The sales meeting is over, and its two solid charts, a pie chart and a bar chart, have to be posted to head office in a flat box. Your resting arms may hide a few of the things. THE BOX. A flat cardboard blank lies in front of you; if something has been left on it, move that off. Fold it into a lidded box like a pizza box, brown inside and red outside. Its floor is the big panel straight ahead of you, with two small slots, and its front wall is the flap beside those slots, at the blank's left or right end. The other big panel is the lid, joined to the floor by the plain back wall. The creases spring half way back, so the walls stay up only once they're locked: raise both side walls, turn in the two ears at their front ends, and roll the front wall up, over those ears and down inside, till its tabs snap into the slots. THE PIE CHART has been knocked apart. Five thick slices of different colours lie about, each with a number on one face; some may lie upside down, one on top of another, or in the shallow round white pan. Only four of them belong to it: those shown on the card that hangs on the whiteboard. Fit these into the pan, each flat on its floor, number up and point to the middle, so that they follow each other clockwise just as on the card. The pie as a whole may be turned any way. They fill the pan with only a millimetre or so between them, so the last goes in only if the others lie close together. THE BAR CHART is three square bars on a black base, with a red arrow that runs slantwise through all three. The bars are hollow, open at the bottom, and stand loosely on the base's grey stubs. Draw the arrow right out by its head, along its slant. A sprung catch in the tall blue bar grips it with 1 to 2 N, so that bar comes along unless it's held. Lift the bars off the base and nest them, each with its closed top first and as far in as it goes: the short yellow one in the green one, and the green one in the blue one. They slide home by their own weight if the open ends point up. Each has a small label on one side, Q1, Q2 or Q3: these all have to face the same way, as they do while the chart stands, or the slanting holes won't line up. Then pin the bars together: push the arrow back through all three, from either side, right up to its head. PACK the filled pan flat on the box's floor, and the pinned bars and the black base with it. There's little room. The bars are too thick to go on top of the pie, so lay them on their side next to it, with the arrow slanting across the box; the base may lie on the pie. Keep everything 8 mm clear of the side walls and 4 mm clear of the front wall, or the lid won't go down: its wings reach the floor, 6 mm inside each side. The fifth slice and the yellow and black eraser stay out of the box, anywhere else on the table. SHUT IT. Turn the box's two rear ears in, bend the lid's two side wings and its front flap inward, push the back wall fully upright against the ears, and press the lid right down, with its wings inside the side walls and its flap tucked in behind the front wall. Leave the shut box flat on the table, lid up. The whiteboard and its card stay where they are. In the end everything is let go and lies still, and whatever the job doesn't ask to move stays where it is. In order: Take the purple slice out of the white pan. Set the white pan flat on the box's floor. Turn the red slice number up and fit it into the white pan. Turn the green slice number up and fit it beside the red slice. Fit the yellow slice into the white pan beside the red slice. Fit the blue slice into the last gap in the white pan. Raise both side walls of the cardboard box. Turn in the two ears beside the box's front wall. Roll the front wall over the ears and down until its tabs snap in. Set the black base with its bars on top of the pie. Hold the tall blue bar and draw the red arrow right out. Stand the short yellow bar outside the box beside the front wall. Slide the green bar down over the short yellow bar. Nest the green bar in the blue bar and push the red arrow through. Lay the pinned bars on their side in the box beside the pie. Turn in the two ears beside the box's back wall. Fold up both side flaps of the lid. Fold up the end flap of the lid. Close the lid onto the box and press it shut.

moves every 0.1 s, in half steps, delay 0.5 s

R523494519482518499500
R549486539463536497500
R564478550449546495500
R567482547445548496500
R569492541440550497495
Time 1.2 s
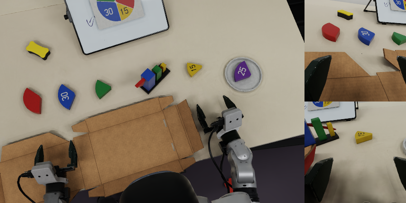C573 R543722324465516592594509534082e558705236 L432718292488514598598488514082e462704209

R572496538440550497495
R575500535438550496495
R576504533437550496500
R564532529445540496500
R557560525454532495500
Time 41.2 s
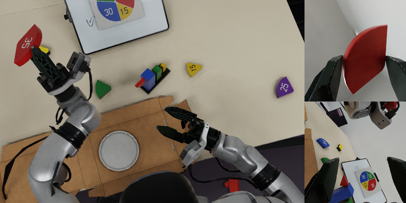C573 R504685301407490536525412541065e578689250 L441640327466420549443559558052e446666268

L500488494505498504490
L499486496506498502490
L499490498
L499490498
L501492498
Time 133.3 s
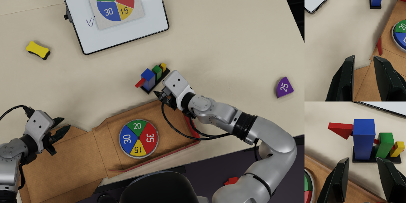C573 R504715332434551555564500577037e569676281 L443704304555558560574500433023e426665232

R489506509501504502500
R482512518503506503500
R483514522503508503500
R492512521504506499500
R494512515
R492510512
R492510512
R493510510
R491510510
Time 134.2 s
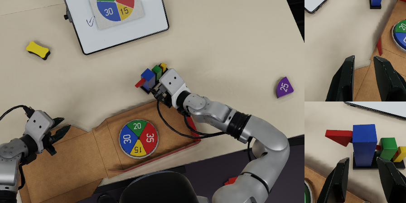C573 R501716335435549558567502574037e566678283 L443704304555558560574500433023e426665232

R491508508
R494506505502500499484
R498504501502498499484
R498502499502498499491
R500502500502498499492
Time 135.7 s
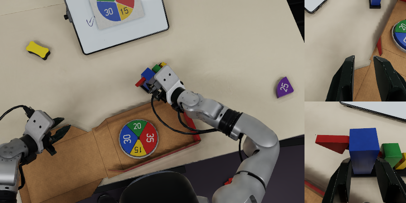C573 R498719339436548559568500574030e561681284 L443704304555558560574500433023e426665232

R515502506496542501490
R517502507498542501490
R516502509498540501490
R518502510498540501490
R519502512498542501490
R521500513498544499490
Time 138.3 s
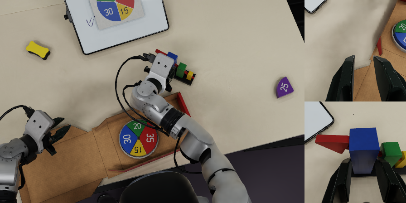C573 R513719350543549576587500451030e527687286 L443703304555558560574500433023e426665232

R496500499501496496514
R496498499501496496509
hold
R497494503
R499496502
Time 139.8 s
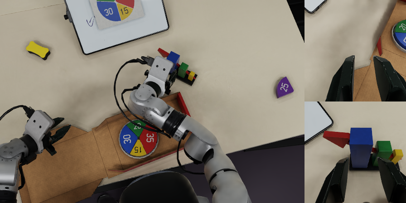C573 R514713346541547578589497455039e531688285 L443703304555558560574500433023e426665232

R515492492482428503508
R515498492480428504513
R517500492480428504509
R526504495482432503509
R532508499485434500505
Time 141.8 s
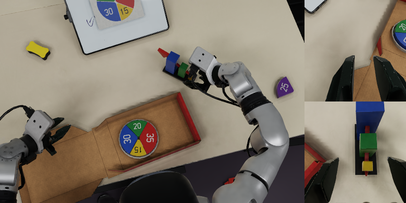C573 R527719344440573534549499587066e564672286 L443703304555558560574500433023e426665232

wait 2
R492518506
R486538511501498502500
R493534510
R501534511
R500536506
R496538507501496496500
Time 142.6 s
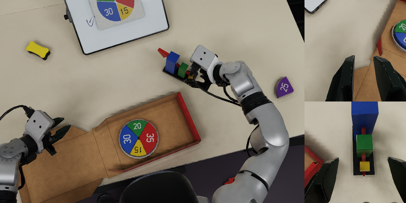C573 R527719345440571535550500586066e564673286 L443703304555558560574500433023e426665232

R500526506503496497500
R503522503502498494500
R502522501
R498524499
R500522500501496496500
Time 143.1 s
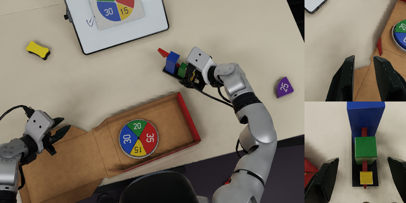C573 R524725347437569535550501587066e559677288 L443703304555558560574500433023e426665232

R502520499
R504522499501496496500
R502518499502496494500
R505514497500498494463
R504510495500496494463
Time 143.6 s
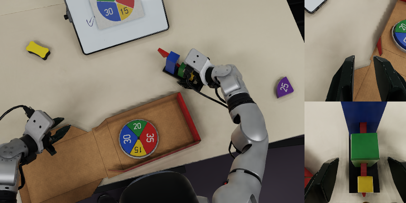C573 R524729348437569536550501587066e555679289 L443703304555558560574500433023e426665232

R501508496499496496477
R501508496499496496490
R503508497500498494490
R502508494499498496490
R502508494
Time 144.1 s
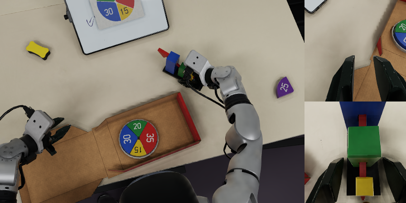C573 R524732349437569536550500587046e552680289 L443703304555558560574500433023e426665232

R504508495
R504508495
R503506497
R503506497
R505506497
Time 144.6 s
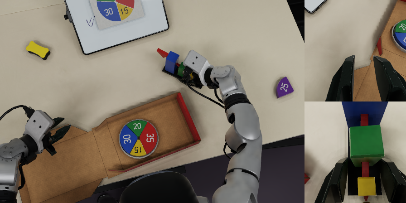C573 R523732349437569536548499587040e552680289 L443703304555558560574500433023e426665232

R503506497
R503506497
R503504497
R502504499
R502504499
R502504499
R501504498
hold
R501504498
R502504499
R501504498
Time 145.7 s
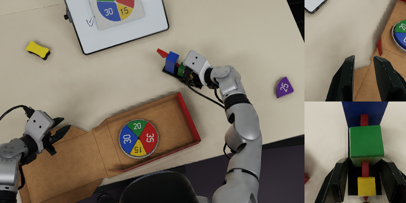C573 R523732349437569535548499588040e552680289 L443703304555558560574500433023e426665232

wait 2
R501504498 Le503530497
R501504498 Le507558496
R501504498 L498496501e515576498
R501504496 L492484506505500504500e521574506
R501504498 L492496500
R501504498 L490510493496494501500
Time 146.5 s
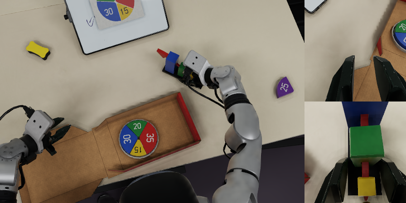C573 R523732349437569535548499588040e552680289 L443704304555558560574500433023e426667232

R502504499 L493514489494494498500
R501502498 L500512494495496496500
L499506496
R501504498 L499504498
R501504498
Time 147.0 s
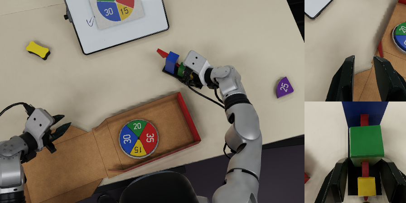C573 R523732349437569535548499588040e552680289 L443702305555557561573503432023e428677233

R502504499
R501502498
hold
hold
R501504498
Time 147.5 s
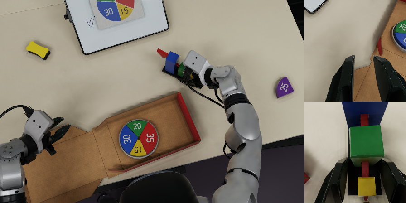C573 R523732349437569535548499588040e552680289 L443703304554558561574500433023e429679232

R501504498
R499480496 L514488475502508499500
R498458493498498499490 L524478449503516497500
R489442488499494502490 L532466434506520495500
R469424487504486507490 L537456438508522494500
R455410483507480511490 L538454436508522494500
R452410480507476512490 L537454438510520495500
R447426474507472512490 L535456437510520495500
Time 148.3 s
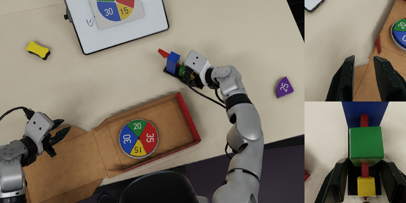C573 R525732348439571534548499588040e554679289 L443704301555559559573499432023e429679230

R445446467507468512490 L536454435510522495500
R448458464507468512490 L533456437508522494500
R445462454509462513490 L521468463507514498500
R439464444509456513490 L510480486507506498500
R433464436507452512490 L502492499
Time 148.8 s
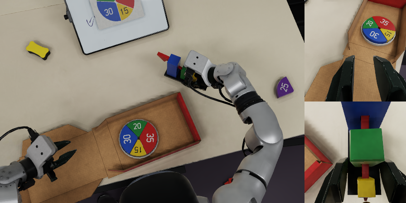C573 R524722342439574526540501592040e562674287 L450697286566555552563498422023e429676218

R436466435507450511490
R439466438510452509490
R442468437509452511490
R440468436509450511490
R438468436507450511490 Le499488498
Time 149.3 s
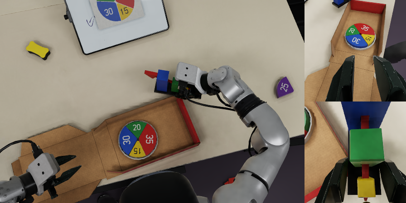C573 R515720330432573508515503599040e564672286 L455691277572552547554502416023e430674211

R436468435507450511490 Le499488498
R440468436507450512490e478510510
R456470460507466512490e486510506
R460482472509474513490
R464494479509478511490
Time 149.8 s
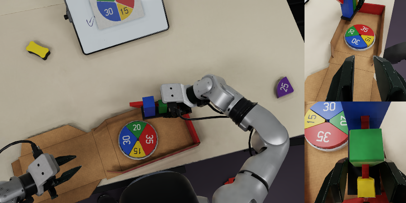C573 R506720314433572484482504598040e564673286 L456691276572551547554501416023e430674210

R462500472507476512490
R471500479505480510490
R478500491505488510490
R481498501505492510490
R484496506505494510490
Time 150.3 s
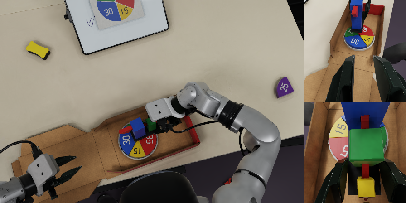C573 R498720302438571467457504590040e560675287 L455691276572551547554500416023e430673210

R483494508505496512490
R484490506505498510490
R486496504504498507490
R488500505502500507490
R488504505502500507490
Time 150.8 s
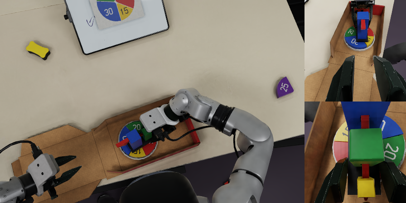C573 R495726298442571461448504585040e558679287 L456691276572551547554501416023e430673210

R491504503
R493502504
R493502502
R493502502
R493502502
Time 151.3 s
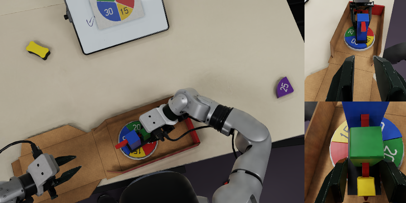C573 R494726298440570460445501584040e557680287 L456691276572551547554501416023e430673210

R493502502
R493502502
R493502502
R493502502
R493502502
R493502502
R493502502
R493502502
R493502502501502502514 L530520517500500500505
R493502502 L558540536500500500505
R495500503501502502510 L583554545498502499505
R498500506 L587562544
R503476509 L557548525
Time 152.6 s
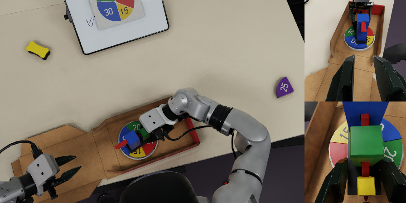C573 R494726298440569460445500583040e556680287 L455691276572551547554501416023e430673211

R511452514 L527530506
R511424514492504514500 L507512498
R497396510484500533500 L504502501
R482372505478498554500
R485368508474500561500
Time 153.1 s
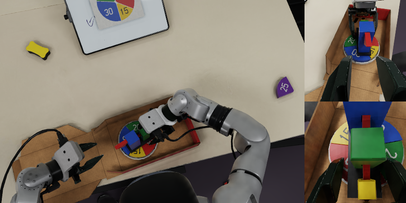C573 R493726298440569460444500583052e557680287 L468698285573549547554501416030e429677218

R468408497478500554500
R451448490488500542500
R461470492496500528500
R476470503503502520500
R487468509504502514500
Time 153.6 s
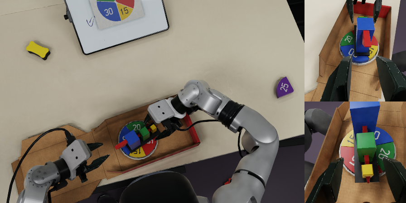C573 R497715299432558454447505585053e560677287 L470701285573551546554499416030e429679220

R488468507504500514500
R488468507504500514500
R488468507504500514500
R490474505503500511500
R493482502504498507500
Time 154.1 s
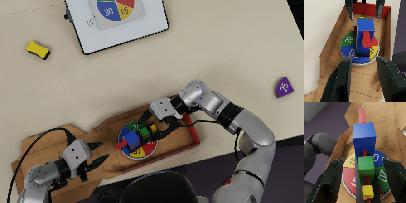C573 R493710296424541449447505584053e560680286 L470701285573551546554500416030e429679220

R496490501
R498494499
hold
hold
hold
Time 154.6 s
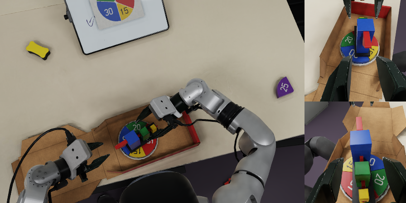C573 R492707297422538450447502585053e560680286 L470701285573551546554500416030e429679220

hold
R492504493 L517508505502498501500
R486508485500498500500 L531516509
R484512483 L535518510501498502500
R486516483499496498500 L527518508501496502500
R489518486 L523518507
R491518487 L519514506
R494516492 L517512507
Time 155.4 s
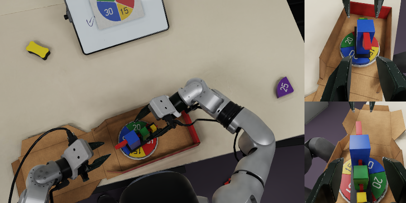C573 R490706297421537450446499584053e559680286 L472701286573550547554500416030e430680220

R497514491 L512510503
R495516490 L510510503
R493516489 L511510505
R491518489 L512508508
R494516492 L509508505
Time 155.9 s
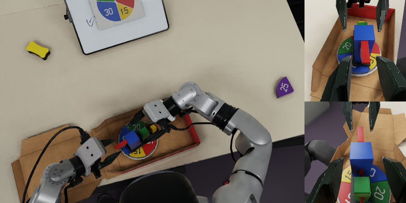C573 R487707294422535449445499583053e558681286 L478704288571550549556502417030e431684224

R498514493501498498468 L501508502499498502470
R501512496501498498468 L500504500499498502470
R503512497501500498481 L500502500500498500484
R504512499499500496492 L501502498498500499491
R502512499499500496492 L501502498498500499491
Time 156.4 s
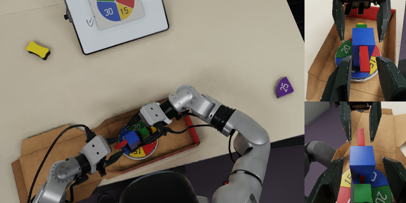C573 R485707293422535449445499583053e557682286 L480706289571550549555502417030e432686226

R502512499499500496491 L501502498498500499491
R502510499
R502510499
R502510499
R502510499
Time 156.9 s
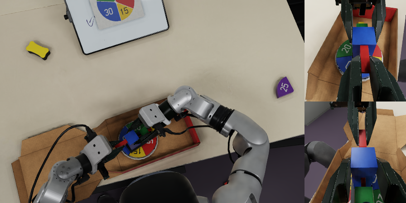C573 R484708292422535448444499583030e557682286 L480706290571551549556502417010e432686226

R502510499
R502510499
R502510499
R502510499
R502510499
R502510499
R502510499
R502510499
R502510499
R502510499 L495496496
R502508499 L488492492
R502510499 L477486485
R502510501 L468480480
R504510501 L460476474
R504510501 L456470472
R504508501 L454466472
R506508502 L452464471
R507508504 L452462471
R507508506 L452460473
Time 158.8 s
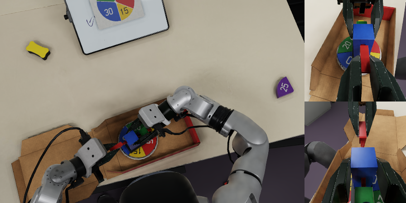C573 R484708292422535447443498582030e556682286 L477704287571551550557502418010e431683222

R508508507499504496490 L455460476506502502491
R508510507499504496490 L460462480508502502491
R507508506 L469468485508502500491
R507508506 L474472488508502500491
R507508504 L478474491508502500491
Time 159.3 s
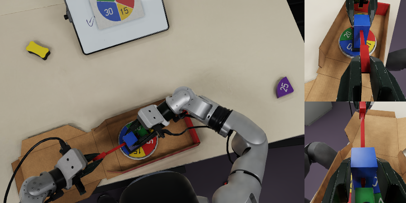C573 R483707291423534446442498582030e556683286 L466700280570552549557500418010e430676213

R505508504 L481476492508502502491
R505508504 L483480495506502502491
R507508506 L485484495
R507508506 L485484495
R505508504 L485484494
